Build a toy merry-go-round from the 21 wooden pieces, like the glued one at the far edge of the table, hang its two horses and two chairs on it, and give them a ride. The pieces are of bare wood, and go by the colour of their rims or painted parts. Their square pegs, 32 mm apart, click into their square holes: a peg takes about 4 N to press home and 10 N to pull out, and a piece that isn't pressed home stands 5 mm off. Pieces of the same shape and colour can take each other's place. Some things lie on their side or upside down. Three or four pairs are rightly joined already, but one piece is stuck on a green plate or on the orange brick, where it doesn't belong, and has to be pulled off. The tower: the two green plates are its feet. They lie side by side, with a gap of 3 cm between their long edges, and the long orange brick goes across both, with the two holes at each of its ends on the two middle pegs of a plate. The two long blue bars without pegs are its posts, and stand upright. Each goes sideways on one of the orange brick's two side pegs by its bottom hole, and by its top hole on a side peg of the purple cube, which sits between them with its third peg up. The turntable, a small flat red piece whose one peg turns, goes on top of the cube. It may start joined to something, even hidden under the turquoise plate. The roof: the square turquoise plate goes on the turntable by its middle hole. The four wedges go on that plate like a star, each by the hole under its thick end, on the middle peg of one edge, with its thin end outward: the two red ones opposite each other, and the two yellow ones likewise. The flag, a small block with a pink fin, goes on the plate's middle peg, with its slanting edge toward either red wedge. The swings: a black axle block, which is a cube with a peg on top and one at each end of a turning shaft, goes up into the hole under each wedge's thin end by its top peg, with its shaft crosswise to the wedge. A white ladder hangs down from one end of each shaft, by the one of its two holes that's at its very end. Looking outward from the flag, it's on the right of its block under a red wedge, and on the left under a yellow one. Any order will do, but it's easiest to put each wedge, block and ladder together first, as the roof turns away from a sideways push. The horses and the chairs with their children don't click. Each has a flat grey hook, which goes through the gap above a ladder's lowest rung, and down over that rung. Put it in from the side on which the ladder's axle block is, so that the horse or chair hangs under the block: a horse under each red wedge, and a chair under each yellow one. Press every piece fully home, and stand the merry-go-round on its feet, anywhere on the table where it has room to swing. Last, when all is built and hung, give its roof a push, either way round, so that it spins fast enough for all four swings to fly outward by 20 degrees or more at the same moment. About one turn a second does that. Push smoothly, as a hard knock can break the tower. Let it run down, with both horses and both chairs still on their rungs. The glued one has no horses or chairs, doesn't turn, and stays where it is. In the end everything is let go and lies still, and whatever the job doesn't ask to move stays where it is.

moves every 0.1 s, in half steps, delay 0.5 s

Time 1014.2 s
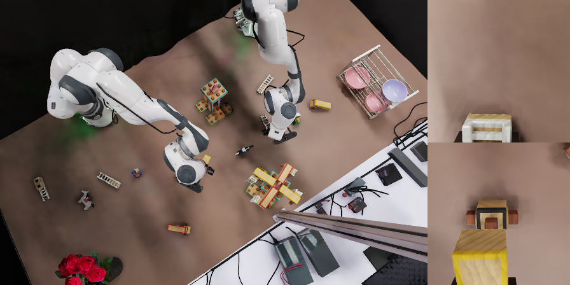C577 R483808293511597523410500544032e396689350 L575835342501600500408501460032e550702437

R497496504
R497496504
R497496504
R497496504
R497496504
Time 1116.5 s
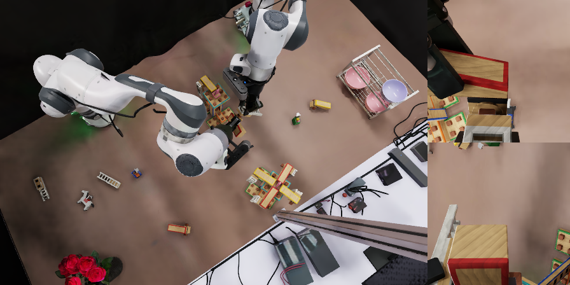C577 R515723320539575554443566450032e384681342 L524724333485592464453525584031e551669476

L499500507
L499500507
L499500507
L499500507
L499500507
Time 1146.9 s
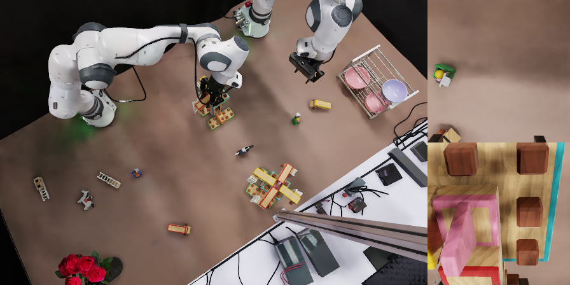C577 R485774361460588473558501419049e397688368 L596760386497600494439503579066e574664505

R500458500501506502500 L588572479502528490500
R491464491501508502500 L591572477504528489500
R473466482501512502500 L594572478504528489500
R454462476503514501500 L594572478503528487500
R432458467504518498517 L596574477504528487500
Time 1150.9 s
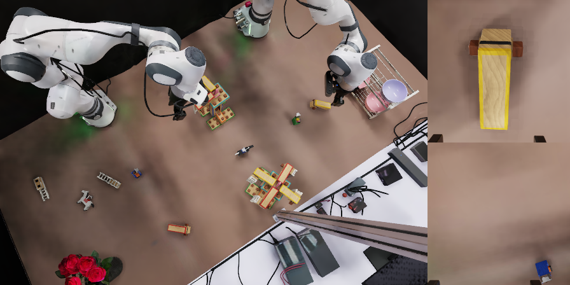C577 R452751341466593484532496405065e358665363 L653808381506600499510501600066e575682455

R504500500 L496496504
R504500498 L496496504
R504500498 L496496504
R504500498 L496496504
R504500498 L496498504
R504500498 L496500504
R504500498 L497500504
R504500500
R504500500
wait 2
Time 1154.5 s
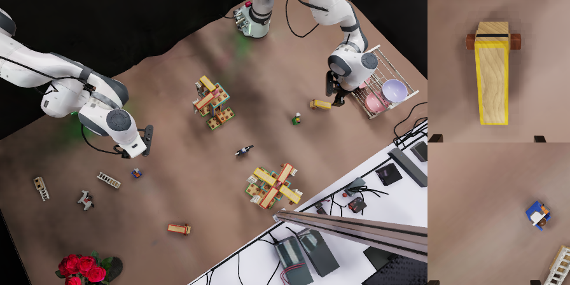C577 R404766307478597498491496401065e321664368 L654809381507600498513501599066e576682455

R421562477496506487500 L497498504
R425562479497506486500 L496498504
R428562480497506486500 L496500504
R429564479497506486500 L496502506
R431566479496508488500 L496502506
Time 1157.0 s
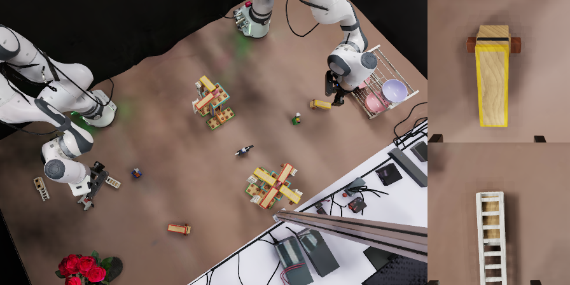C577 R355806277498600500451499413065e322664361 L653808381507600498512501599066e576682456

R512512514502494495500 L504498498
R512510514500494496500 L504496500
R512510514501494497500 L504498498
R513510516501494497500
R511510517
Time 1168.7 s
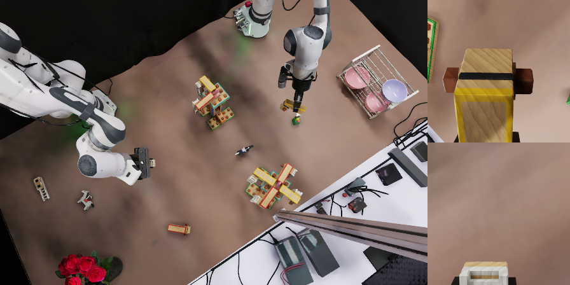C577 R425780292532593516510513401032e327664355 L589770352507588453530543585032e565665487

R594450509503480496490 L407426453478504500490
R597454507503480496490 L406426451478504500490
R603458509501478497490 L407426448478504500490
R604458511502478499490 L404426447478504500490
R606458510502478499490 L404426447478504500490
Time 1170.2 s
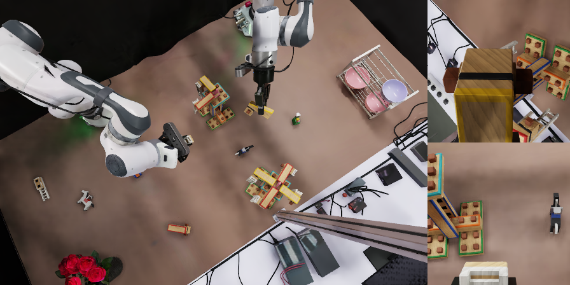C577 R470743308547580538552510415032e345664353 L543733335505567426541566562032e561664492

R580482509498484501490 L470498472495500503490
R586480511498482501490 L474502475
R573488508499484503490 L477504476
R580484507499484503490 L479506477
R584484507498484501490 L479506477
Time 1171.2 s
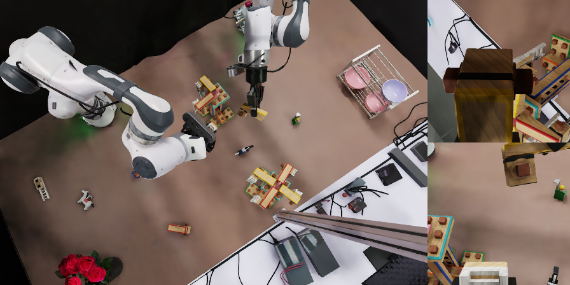C577 R493726316548572550570504428032e365668353 L535726330504562421543570557032e560664490

R551512504496490506490e563540478 L503496505
R545516504497492508490 L503496505
R540516504499492507490 L503498505
R535518503498494510490 L501498506
R532520502498494510490 L501500506
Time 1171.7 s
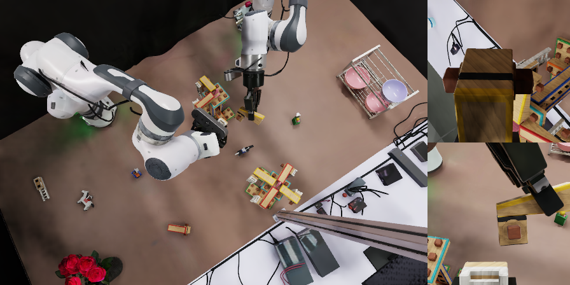C577 R503718318547570554575500434032e374672351 L533727327504561421542571557032e559665486

R533522504500494509490 L501500506
R536522504500494509490 L501500506
R533524504500496509490 L501500506
R530526503498496510490 L501500506
R525530501498498510490 L501500506
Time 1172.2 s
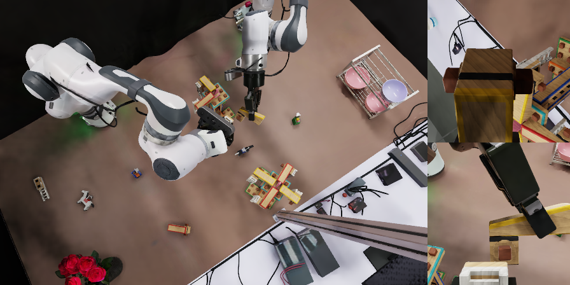C577 R508715319547568556578498437032e378675349 L533727326503561421542571556032e559665486

R521530503499498512490 L501500506
R519532502499498512490 L501500506
R517532503499498512490 L500500504
R517532503499498512490
R519530502499500512490
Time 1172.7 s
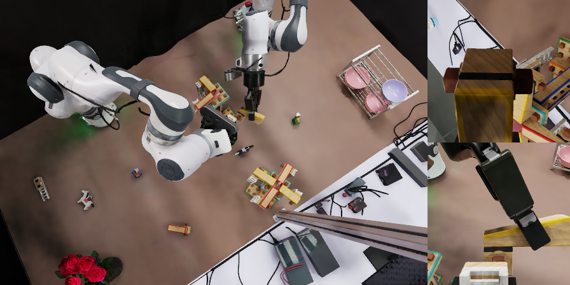C577 R511713319546568557579497439032e380677348 L533726326503561420542571556032e559665486

R518524500500502509490
R514512497
R507502496
R499492498
R495490498
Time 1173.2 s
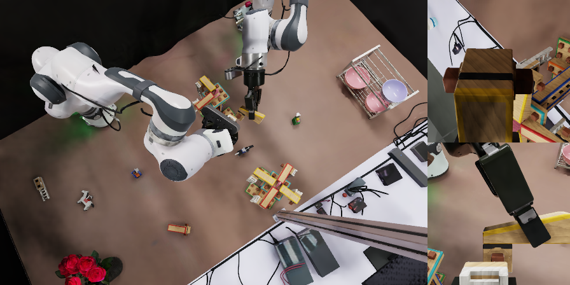C577 R511715320544569558580498440032e382678347 L533726327503561421542571556032e559665487

R493492499
R494496501
R496498504
R495498507
R495498507
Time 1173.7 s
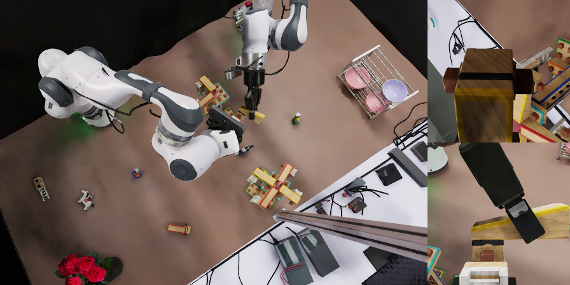C577 R514718320542570557580501440032e386681346 L533726327503561421542571556032e559665487

R495498507
R494498505
R494500505
R496500504
R496500504
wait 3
R504502498
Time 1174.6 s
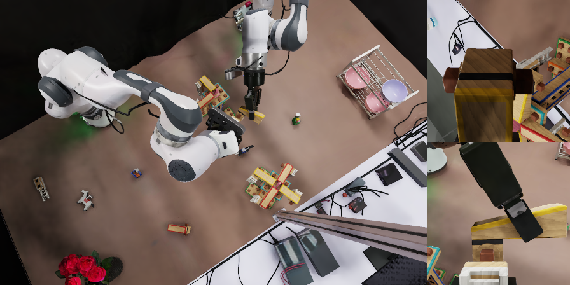C577 R514717319542570557580501440032e386681346 L533726327503561421542571556032e559665487

R505502497
R505502497
R510508502496498497490
R513514509
R517522516
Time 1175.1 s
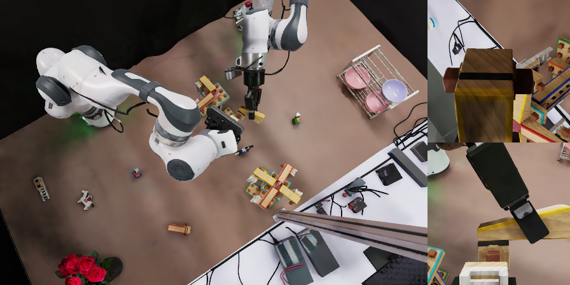C577 R513717320542570558580502440032e385680347 L533726327503561421542571556032e559665487

R518526518495498498490
R513522513
R512520510
R508518507
R505514502
R505512502
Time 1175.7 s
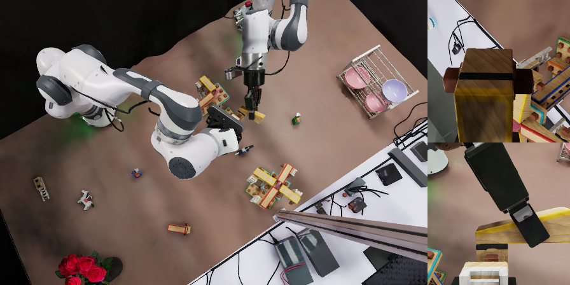C577 R514718322543570557580500440032e385680347 L533726327503561421542571556032e559665487

R506512504
R506512504
R506514504
R506512504
R505510502
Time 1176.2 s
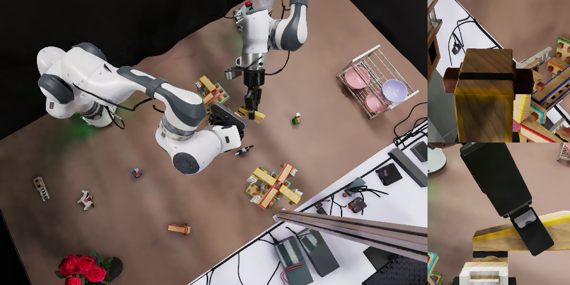C577 R516721324543570557580500440032e386680349 L533726327504561421542571556032e559665487

R504508500
R504508500
R504506498
R504506498
R502504499
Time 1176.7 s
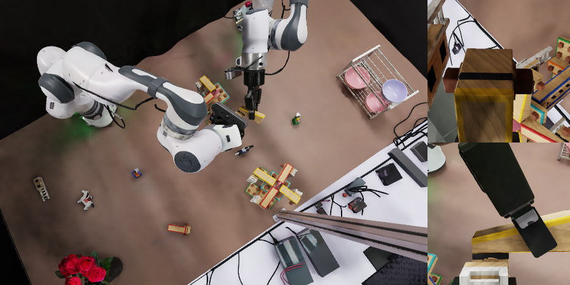C577 R517723325543570557580500440032e386680349 L533726327504561421542571556032e559665487

R501504497
R501504497
R501504497
R500504496
R500504496
R499504494
R499504494
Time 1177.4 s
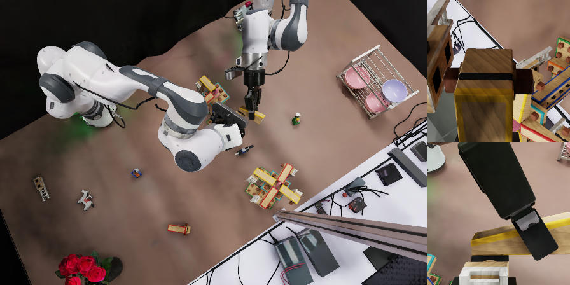C577 R517723326543570557580499440032e386680350 L533726327504561421542571556032e559665487

R500504496
hold
hold
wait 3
R504502498499498498490
R504502500
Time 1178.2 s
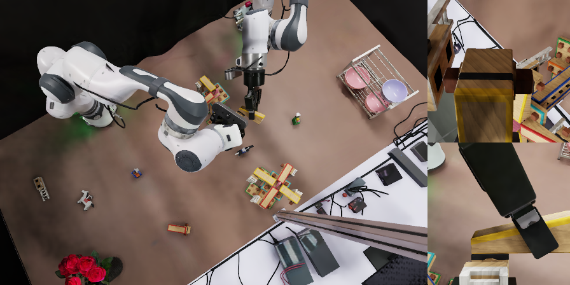C577 R517724325543571556580499441032e386680349 L533726327504561421542571556032e559665487

R504502500
R504502500
R505502502
R505502502
R505502502
R504500503
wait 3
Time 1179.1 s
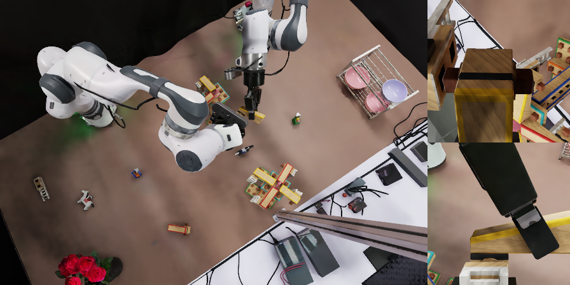C577 R517724325543571556581498441032e386680349 L533726327503561421542571556032e559665487

hold
hold
R501500502
R501502502
R502502504
R504504503
R504504504
R504504504
R503504505
R503504505
R502502504
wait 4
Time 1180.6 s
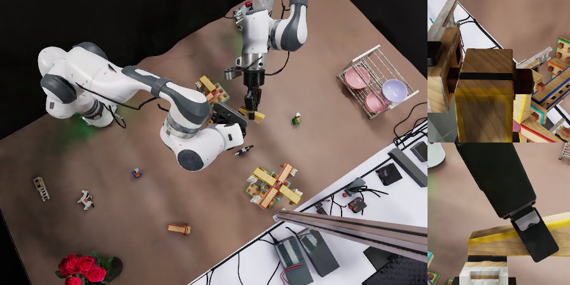C577 R518725326542571556581498441032e387681349 L533726327503561421542571556032e559665487

hold
R502504504499498498490 L500502500
R503504505496496496490 L499504498
R505508506496496497490 L498502496501500502490
R507512510 L497498495500498504490
R507516514 L494494492499496507490
R509520518 L489488487499496507490
R511524521 L486482485497496508490
R510526524 L481476480497496508490
R507522523 L479474481497496508490
R507520523 L477472480495498507490
R507520523 L477472480495498507490
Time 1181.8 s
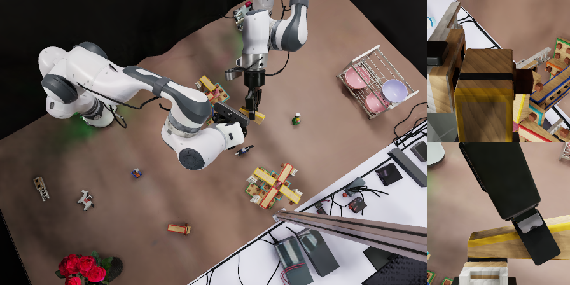C577 R519726326543571556582496443032e387681350 L534727327504561421540571557032e559665486

R507520523 L477472480495498507490
R507520523 L477472480495498507490
R507518523 L477472480495500507490
R503512519 L481478485493502504490
R501508515 L484482490494504501490
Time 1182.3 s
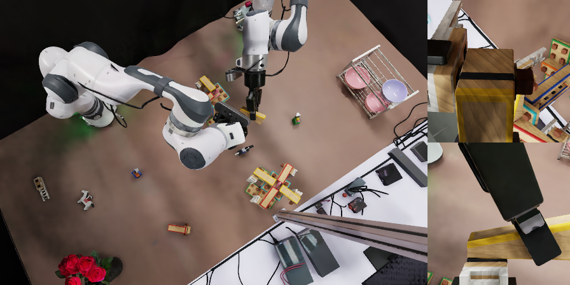C577 R520727326543571555582495442032e387681350 L534728327505563422539571559032e559665486

R497504513 L486486494495506498490
R496500509 L488490495494508496490
R492496506 L490492498494508496490
R490492503 L491496500495506498490
R489490501 L492498502495506498490
R489490501 L492498502495506498490
R489490501 L492498502495506498490
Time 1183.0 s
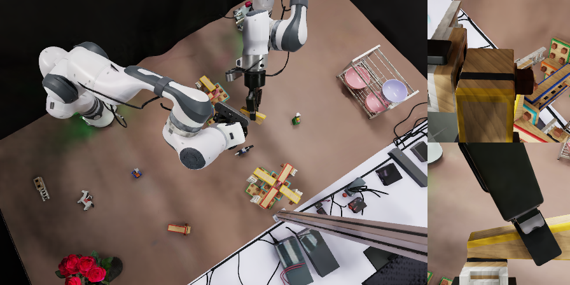C577 R520727326543571555582495442032e387681350 L534728327505563422539570559032e559665486

R489490501 L492496502496506500490
R489490501 L492496502496506500490
R490490503 L492496502496504500490
R492492502 L495498503
R495494503 L496500502
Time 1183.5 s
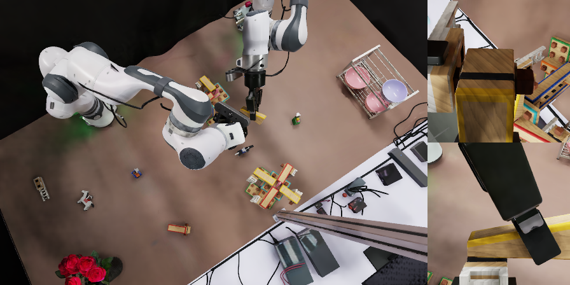C577 R520727326543571555582495442032e387681350 L535728327505563422541570559032e559665486

R496496502 L499502503
R498496501 L499504503
R498496501 L500504504
R498496501 L499504503
R498496501 L499502503
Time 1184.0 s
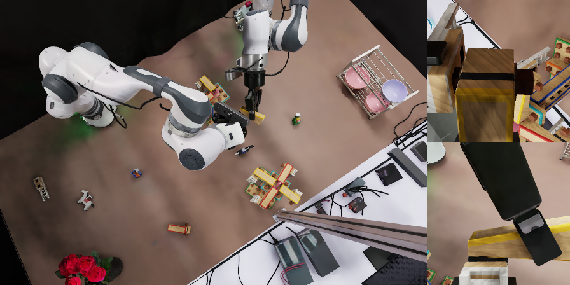C577 R519726326542571556582496443032e387681350 L533727327503561421543571557032e559665486

R498496501
hold
hold
hold
L499502503
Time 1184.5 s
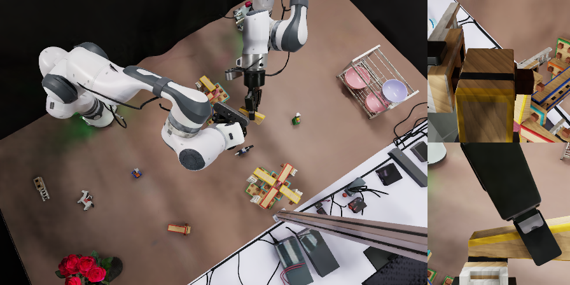C577 R519726326542571556582496443032e387681350 L533727327503561421542571556032e559665486

L499502503
L501504502
L501504502
R503504505499500498490 L501502502
R504508507 L500502500
R508514512498498496490 L496496496500498504490
R513518516 L493490490499494507490
R515524521497496495490 L490482485500492509490
R519528524497496495490 L487474479500492509490
R521530528496494493490 L483468475499496507490
R521530528497494495490 L479462472497496508490
R518526527497494495490 L479462472496498506490
R518526527497494495490 L479460470495500507490
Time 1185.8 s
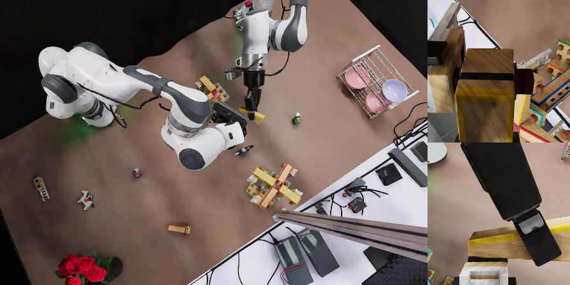C577 R519726326542572556582496443032e387681350 L533727327503561421541572557032e559665486

R518526527497494495490 L479460470495500507490
R518526527497494495490 L479460470495500507490
R513518521501498497490 L482468478495502503490
R508512516503502501490 L487474482496504500490
R506506513504504503490 L488480486495506498490
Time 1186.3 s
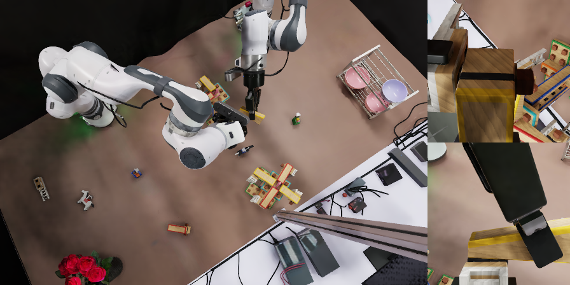C577 R519727327542572555583493445032e387681350 L534728327505563422538571559032e559665486

R503502510504506504490 L492484488496508496490
R501498506504506504490 L494488492496510496490
R499494503504504503490 L496490496496508496490
R497492499 L498494496496508497490
R495490498 L499498498496506497490
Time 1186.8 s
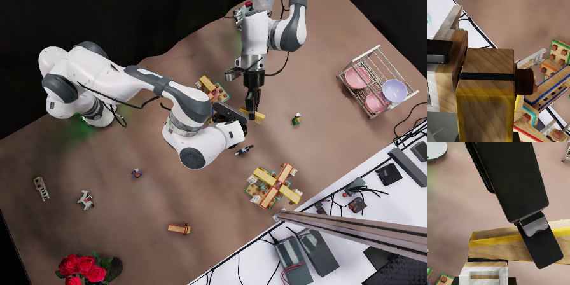C577 R519727327542572555584492446032e387681350 L534728327505563422538571559032e559665486

R497494499 L499498498496506497490
R498496501
hold
hold
hold
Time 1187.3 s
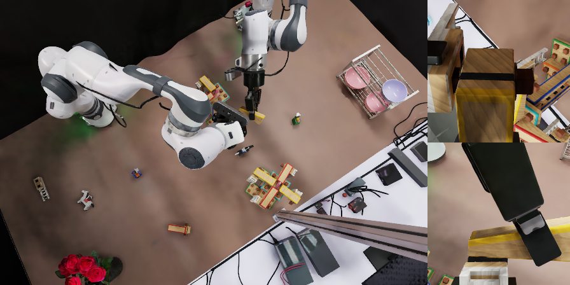C577 R519726326543572555583494444032e387681350 L533727327504562422540571558032e559665486

R504502503 L502500499
R504504504501498497490 L501498497
R509510509 L498492492499498503490
R513516513499494494490 L494486487499496507490
R520526521496492493490 L487476479500494509490
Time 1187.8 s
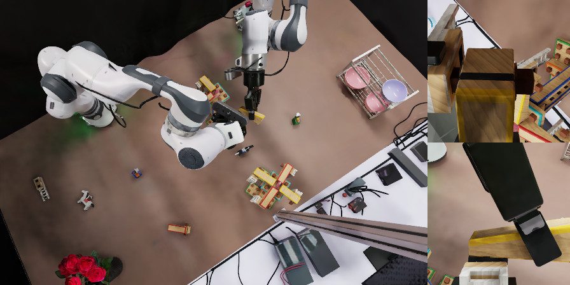C577 R518726326542572555583494444032e387681350 L533727327503561421541571557032e559665486

R525536528496490493490 L481466471499492512490
R527538531496490491490 L480462470500492509490
R528542533497490490490 L477458467499494507490
R526540530497490490490 L477460467499496507490
R521536530498488492490 L474458466496498506490
R521534530498488492490 L473456464495498507490
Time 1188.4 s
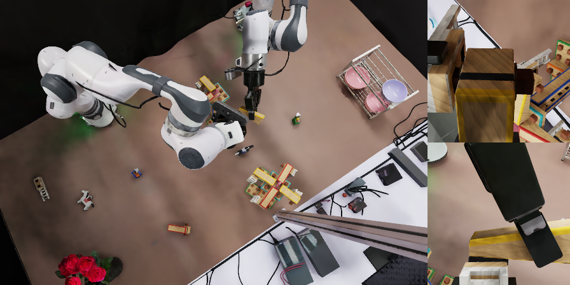C577 R519726327542572555583494445032e387681350 L533727327503561421541572557032e559665486

R521534530498488492490 L473456464495498507490
R515524521504496498490 L478466473496500504490
R510518515506504504490 L482472478495502503490
R506512513508508507490 L487478482496504500490
R504508507509510509490 L489484487495506498490
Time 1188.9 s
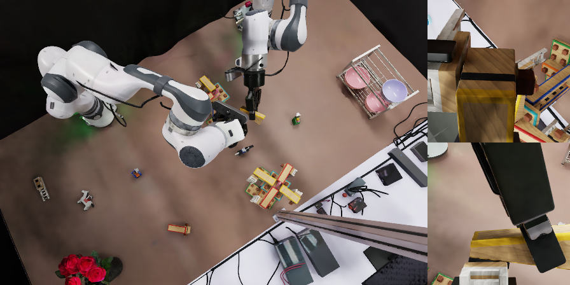C577 R520727327543572555585489448032e387681350 L534727327504563422539571559032e559665486

R500504504509510509490 L491488491496506497490
R498500501508510507490 L495492494496506497490
R498496496505506506490 L497496495496504497490
R496492493504504503490 L499498498
R496490491 L502502499
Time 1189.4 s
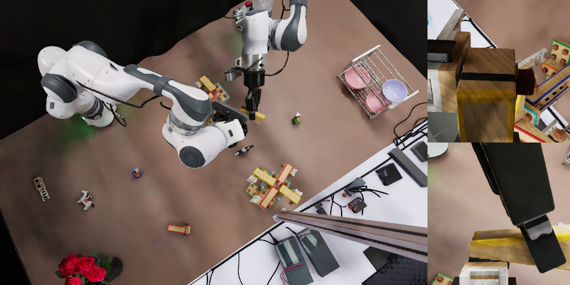C577 R520727327543572555584490447032e387681350 L534727327504563422539571559032e559665486

R497492490 L504504500
R500492491 L504506500
R500494491 L507506501
R500494491 L507506501
R500494491 L505506502
